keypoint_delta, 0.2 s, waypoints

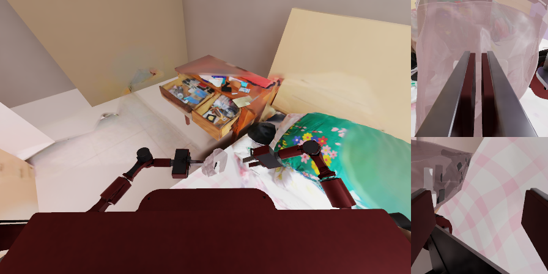R 227 674 369, -73 67 11, 67 74 -5, 55. L -25 674 366, 100 2 0, 0 -7 -100, 3. Base. Camera 938, 0 78 63, 100 0 0

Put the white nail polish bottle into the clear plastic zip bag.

R500500500503503500497497501 L500500500500501505500500496 B490500495
